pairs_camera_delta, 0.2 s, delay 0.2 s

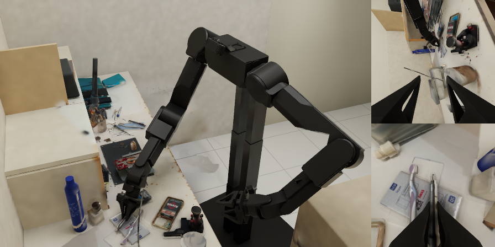R -249 391 1618, -27 96 -5, -90 -23 37, 14. L 130 304 1409, -89 11 44, 32 84 44, 54. Base. Camera 1261, 0 -83 -56

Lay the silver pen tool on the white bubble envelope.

R: position x=-1 y=+2 z=-3 rotation rx=+0.7 ry=-0.8 rz=+0.1 grip=-14 | L: rotation rx=+0.0 ry=+0.0 rz=+0.1 grip=-1
